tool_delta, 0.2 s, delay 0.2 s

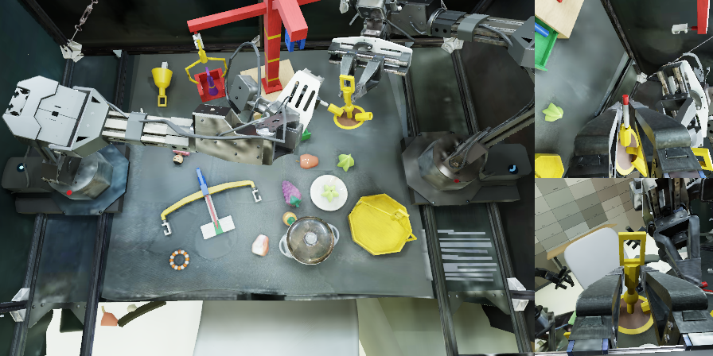R 144 497 311, -48 -11 -87, -84 33 43, 15. L 84 539 327, 38 59 72, 35 -81 48, 5. Camera 828, 0 96 29, 100 0 0

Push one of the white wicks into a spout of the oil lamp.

R500500500500500500485 L499499503500501500495
